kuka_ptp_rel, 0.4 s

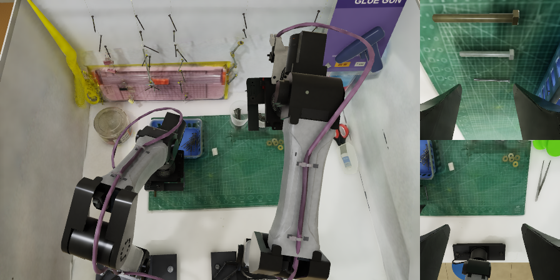R joints -10 86 110 -87 -5 -9, 275 -190 307, 45 0 -89, 0 -100 -1, 87. L joints -19 94 55 -54 -2 -107, 240 37 33, -3 6 -100, 100 -3 -4, 62. Camera -26 -32 920, 40 -3 -92, -5 -100 1

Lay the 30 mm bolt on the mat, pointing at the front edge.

L: PTP_REL {A1 17.43, A2 -1.76, A3 -1.69, A4 0.86, A5 0.28, A6 41.91}
L: GRIP(44.1)
